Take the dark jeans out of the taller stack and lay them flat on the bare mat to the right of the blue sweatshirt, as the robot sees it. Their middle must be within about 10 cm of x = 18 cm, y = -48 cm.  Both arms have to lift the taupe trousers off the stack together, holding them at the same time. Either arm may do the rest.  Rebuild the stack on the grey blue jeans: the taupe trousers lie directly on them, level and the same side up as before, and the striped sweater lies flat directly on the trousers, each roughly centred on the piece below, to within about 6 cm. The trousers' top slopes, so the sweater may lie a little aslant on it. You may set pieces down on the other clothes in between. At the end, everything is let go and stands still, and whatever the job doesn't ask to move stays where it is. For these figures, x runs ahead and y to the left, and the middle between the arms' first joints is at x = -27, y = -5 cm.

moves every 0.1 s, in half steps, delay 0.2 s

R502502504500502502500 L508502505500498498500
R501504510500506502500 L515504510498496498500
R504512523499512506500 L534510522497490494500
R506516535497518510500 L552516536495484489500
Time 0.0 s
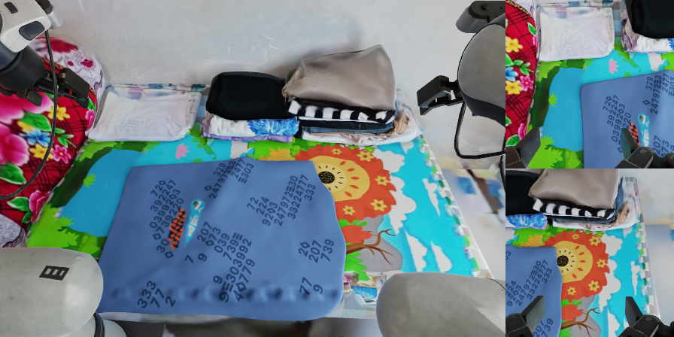C548 R590591367503586550600498497088e565549217 L411596378503588547600499494088e419547227

R507522547496524514495 L573522550494480485495
R508526555496528516495 L584526559492478483495
R508520555496528514495 L580522559492480483495
R510518557496528514500 L582518561492478483500
R512514560496530514500 L583514565492478481500
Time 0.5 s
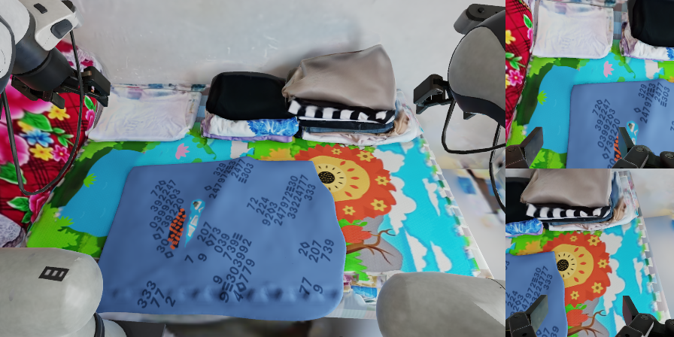C548 R591596372503587549599504487083e566544221 L420600383504589545600493504083e420542232

R513512564496532516500 L587514568492476479500
R510508553497526512500 L572510556492482483500
R510508555496526514493 L574512556492482483493
R510510557496526514493 L578512559492480483493
R511512562496530516494 L588514564492476481493
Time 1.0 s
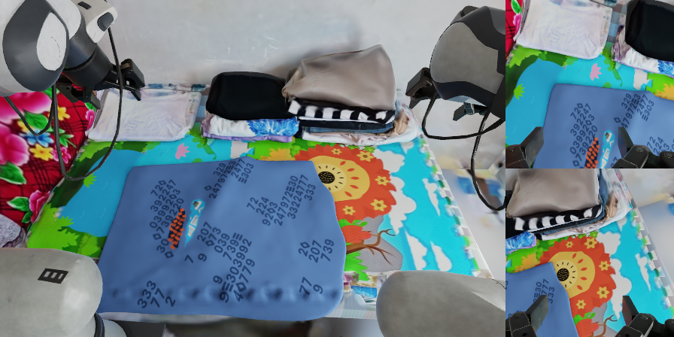C548 R592600380503589546595512471082e565535232 L432604391506590542597485518083e421533244

R510508553497524512500 L575512554494482483500
R510510555497524512500 L576514559492482483500
R510510559496526514500 L580516561492480481500
R509512563496530516500 L587516566492476479500
R508508555499526512500 L574512556494482483500
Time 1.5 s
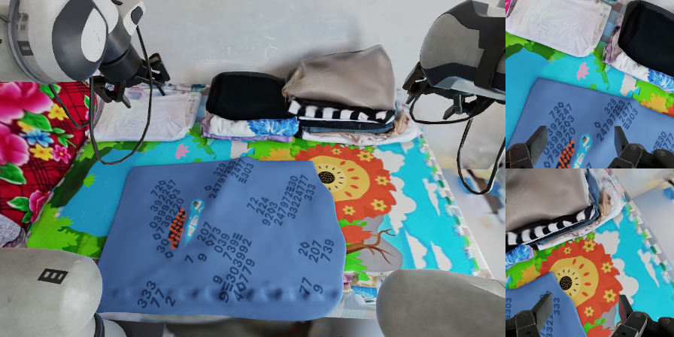C548 R593604387503590543589518458076e566529242 L444608399509591540593478530076e423527256

R510512559498526514492 L576514557494480483493
R509512561498526514492 L580516559492478481493
R511514564498530516494 L586516564492476479493
R508510555499524512500 L570514556494482483500
R508512559498524514500 L572516560494480483500
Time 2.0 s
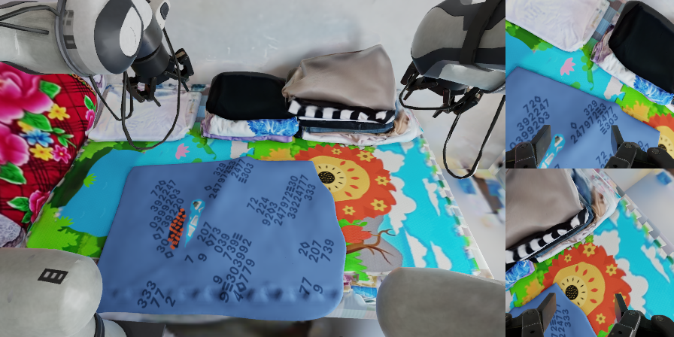C548 R595608395502591541580524444068e567524253 L457611407512592538585471543069e425522269

R507514561498526514500 L573516564492478481500
R509514565498530516500 L581518567492474479500
R508510557498524514500 L568514560494480483500
R510512559498524514493 L572516560494480483493
R509512563498526514493 L573516564494478481493
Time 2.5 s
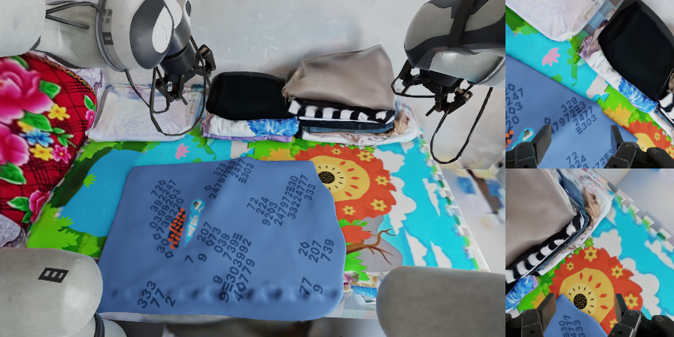C548 R596612403501592539568528433068e568521264 L470615415516592537576465554068e428520282

R509514567498530516494 L581516567492476481493
R506512559498524514500 L566514559494482485500
R507514561498526514500 L568516562494482485500
R507514563498528516500 L567518568494478485500
R509516567498530516500 L575518570494476485500
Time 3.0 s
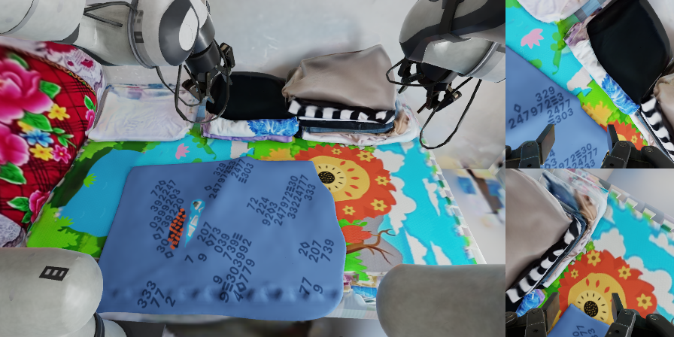C548 R597616410499593537556531423061e570520275 L483619423522591535565460565061e429521296

R506512559500524514500 L564514561495482489500
R507514561500524514493 L568516564495482487493
R507514561500526516493 L573518566496480485493
R507516565500530518493 L583520569496476483493
R506510559500524514500 L572516558495482487500
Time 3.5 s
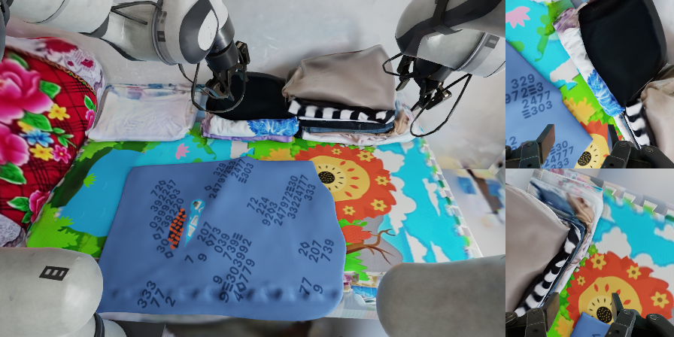C548 R599620418498594535541533415058e573520285 L493622431525591534552458574058e430523309

R505512561500524514500 L576518559495482487500
R507514563500526516500 L578518563496480485500
R507516567500528516500 L583520569496478485500
R506512559500522514500 L568518562497482488500
R505514563500522514495 L571520564497484488495
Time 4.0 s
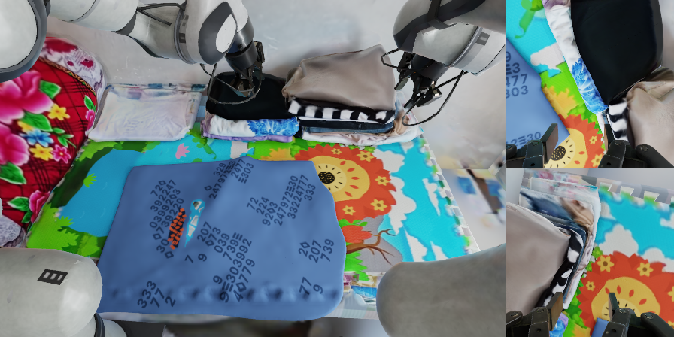C548 R600624425496594534525534409054e575521294 L506626439528590534538457582054e431528321

R505516565500524516495 L573522568497482488495
R507516569500526516500 L581522573497480488495
R506512559500522514500 L568518564497484492500
R505514561500522514500 L571520564497484492500
R505516563500522514500 L573522566497482490500
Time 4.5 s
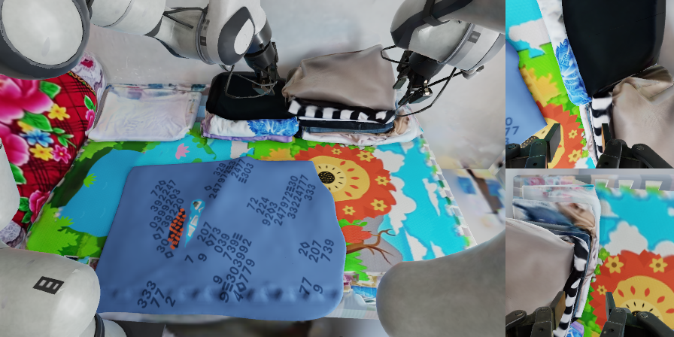C548 R601628433494594533511533406049e578524303 L518630447532588534525457587049e436535332

R505518567500524516500 L579524571497480490500
R504514559500518514500 L566520561499484492500
R504516559501518512500 L568522562499486494500
R504514557501518512500 L566520561499486494500
R502512555501518512500 L564518561499486494500
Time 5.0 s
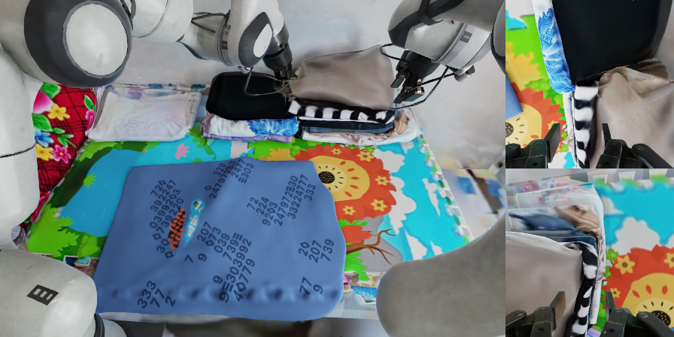C548 R603632441492594532498532405049e581527311 L531634455535587535513459590049e442543341

R501508548501514512500 L551514552498488496500
R499506544501512510500 L545514547500490498500
R500504540501512510500 L538510542500490500500
R498502536501510510500 L532508538500492500500
R497500532501510508500 L529506533500492500500
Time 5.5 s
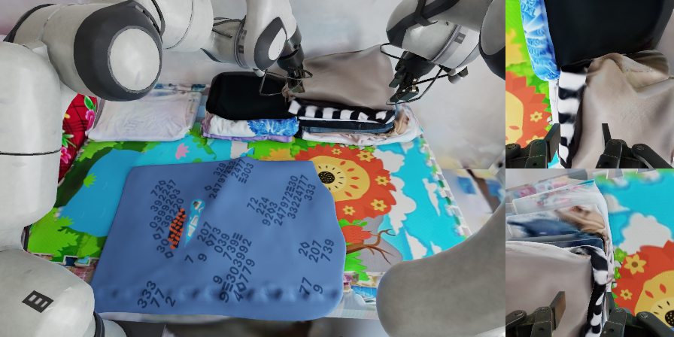C548 R604636447491594532489531406049e583530317 L540638461538586535505460592049e448552347

R497500530499508508500 L525504531500494500500
R497498526499508508500 L519504528500494502500
R495498524499506508500 L517502526502494502500
R496498522499506508500 L517502526502494502500
R496498522499506508500 L519504524502494502500
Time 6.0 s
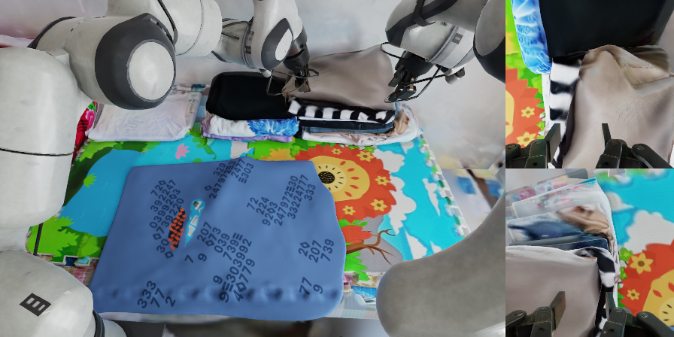C548 R605637450490594533484531406049e584532320 L544639465538585535502461592049e451557349

R494496519499506506500 L516504522
R494496517499506506500 L512502519
R493494513499504506500 L506500517
R493494513499504506500 L504498517
R493492511 L502498514
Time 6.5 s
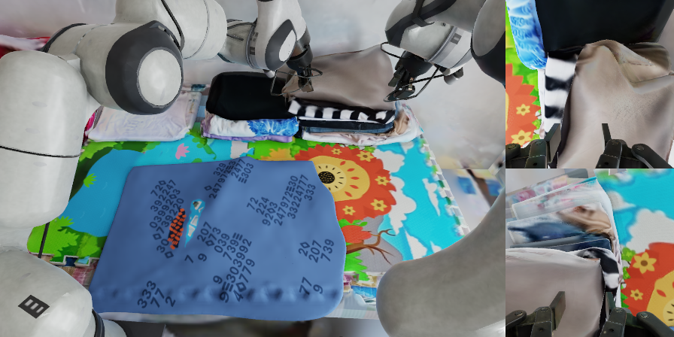C548 R605638452490594533482531407049e584533322 L546640466539585536500461592049e453560350

R493492511 L502498514
R493494511 L503498510
R495498510 L503500508
R497500506 L502502504
hold
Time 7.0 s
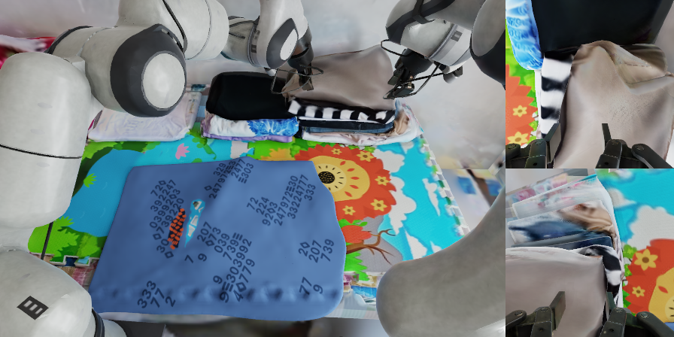C548 R604637453489594533480530407049e584533322 L547640468537585537499460592049e453561351

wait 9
R498502498 L498502500
R496506498 L498506500
R494518499 L494518501
R492528501 L492528503
R490544503 L487542505
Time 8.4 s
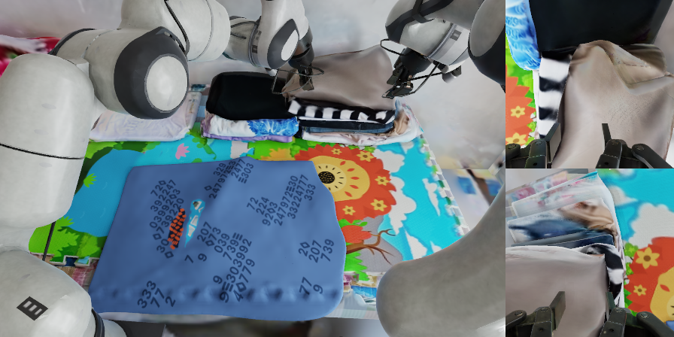C548 R604637454488594533480530407049e585534323 L547640468537585537499460592049e454562351

R487554505 L487552507
R489556507 L487554509
R491552507 L489550509
R491544505 L489542507
R496530504 L491526505
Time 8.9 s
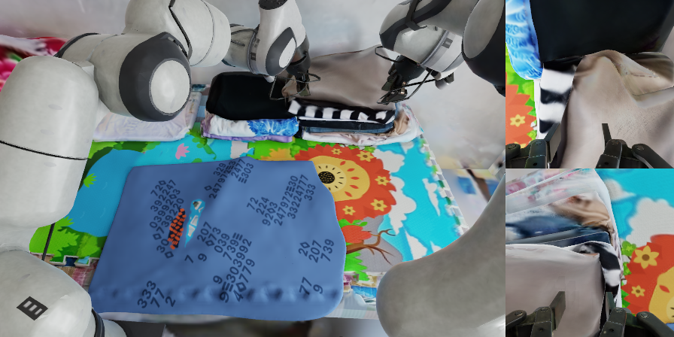C548 R602644454487594531480528406049e585536326 L545647469535586537499461592049e454564352

R496524502 L494520503502506498500
R496520502 L494518503502506498500
R496522502 L494520503502506498500
R494524501 L496522504502506496500
R494524501 L496522504502506496500
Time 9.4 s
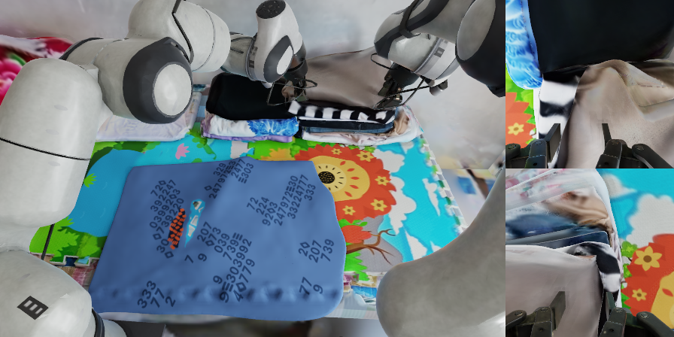C548 R601649455487594531480528406049e585538328 L544652470535586536498462592049e454566354

R494526501 L498520502502506496500
R494526501504502498460 L500514500502504496460
R494526499504502498460 L500512498502504496460
R494526499502502498460 L500512498502504496460
R493528493500500498469 L501518490498506498467
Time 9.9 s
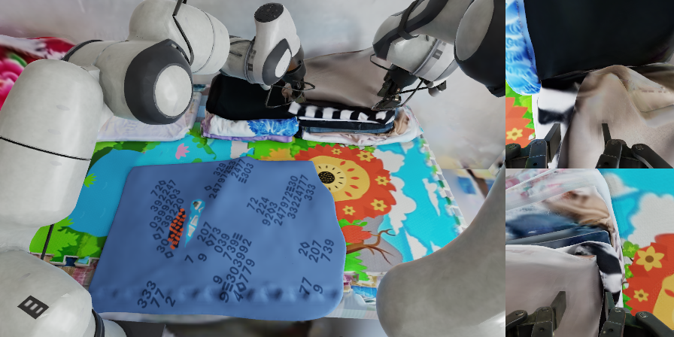C548 R601649456488594532479529407039e585538328 L543653471536586537498461592041e454567354

R495528493500500498483 L501520488498506500482
R495524493500500498491 L501520488498504498486
R495524493500500498491 L501520488496504498486
R495522493500500498491 L501518488496502498486
R495522493 L501516488
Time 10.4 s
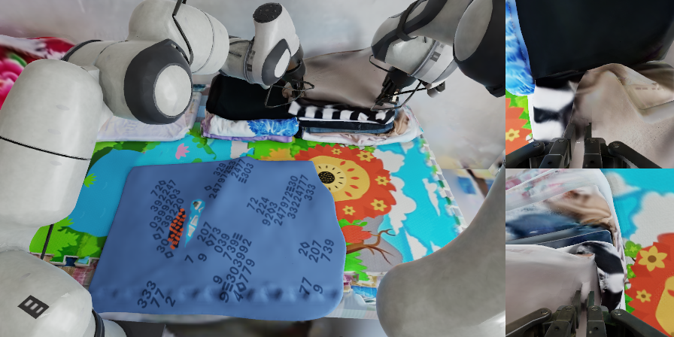C548 R601650456488594533479530407010e585538328 L543653472536585538500459591014e454567354

R495520493 L501516490
R495520493 L501516490
R495520493 L501514490
R495520493 L501514490
R495520493 L501514490
R495520493 L501514490
R495520493 L501514490
R495520493 L501514490
R495520493 L501514490
R495520493 L501514490
R495520493 L501514490
R495518491 L501514490
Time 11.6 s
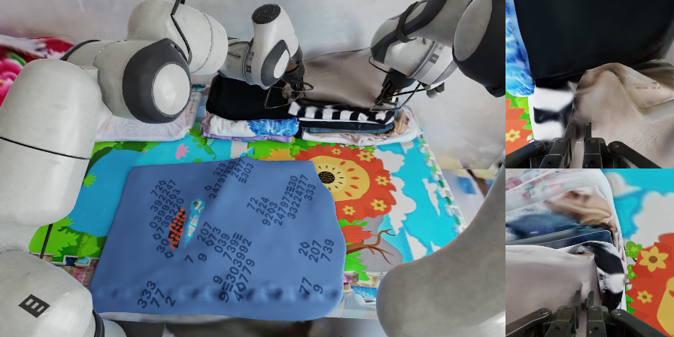C548 R601650456489593534479531407010e584538328 L543653472537585538501459591013e453567355

R495518491 L501514490
R495518491 L501514490
R495518491 L501514490
R495518491 L501514490
R495516491 L501510490
R495512491 L501508490
R495506491 L501500490
R495498491 L501494490
R495488491 L501482490
R495476491 L501470490498498498490
R495458491500498500491 L501454490
R495442489 L501436488
R495420489502498498491 L501416488500496498490
R493402487504498498491 L501396488502496498490
R494388485 L502384486504496498490
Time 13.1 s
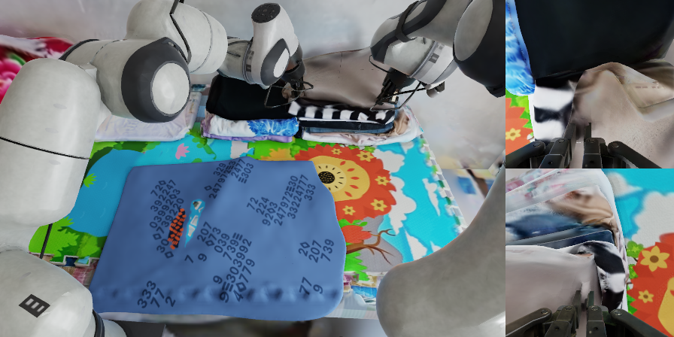C548 R601649456489593535478532408010e584537328 L543652472537585538501459591013e453566354

R492382481504500498491 L500378482504496498490
R490382477504500498491 L500372480504494496490
R491382475 L500370480504492496490
R489384471502500498491 L500368478504492496490
R489384469502500498491 L500366478506492497490
